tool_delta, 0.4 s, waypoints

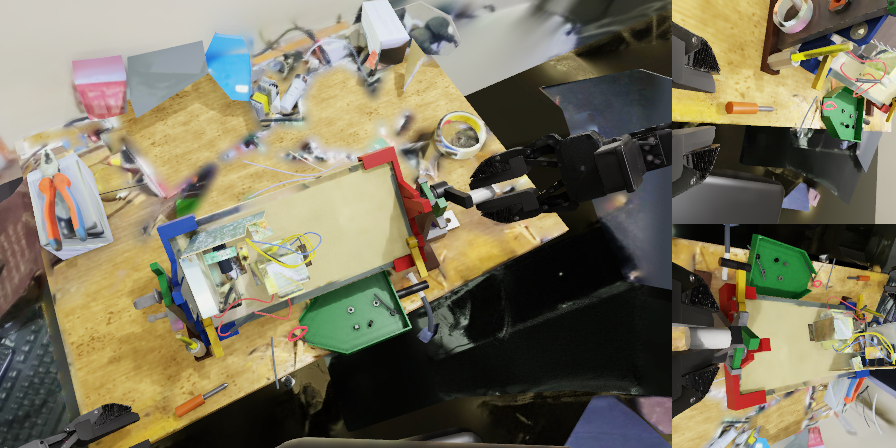R 208 615 320, -77 64 3, -33 -44 84, 20. L -290 768 10, 68 59 42, 52 0 -85, 31. Camera 823, 0 91 41, 100 0 0

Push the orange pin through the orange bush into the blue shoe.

R495483505502500500480 L500500500500500500499
